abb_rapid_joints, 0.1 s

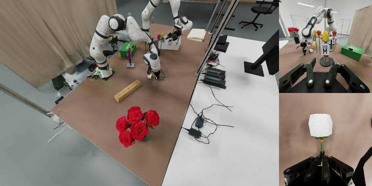R joints 40 38 -22 -113 55 150 142, 601 -304 16, 11 27 -96, -25 94 23, 6. L joints 14 39 -35 -98 -50 102 127, 507 145 240, -48 -84 -27, -87 49 1, 62. Camera 871 -1132 882, -33 50 -80, 86 50 -5
T_ROB_R: MoveAbsJ [40.0,37.8,-22.3,-112.8,55.4,149.8,142.0], vmax, fine, tool0;
T_ROB_R: g_MoveTo 6.4;
T_ROB_L: MoveAbsJ [13.5,39.0,-35.1,-98.3,-50.1,101.8,126.7], vmax, fine, tool0;
T_ROB_L: g_MoveTo 62.0;

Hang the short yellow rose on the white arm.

T_ROB_R: MoveAbsJ [40.3,37.4,-22.5,-113.0,55.0,149.7,142.4], vmax, fine, tool0;
T_ROB_R: g_MoveTo 0.1;
T_ROB_L: g_MoveTo 62.2;
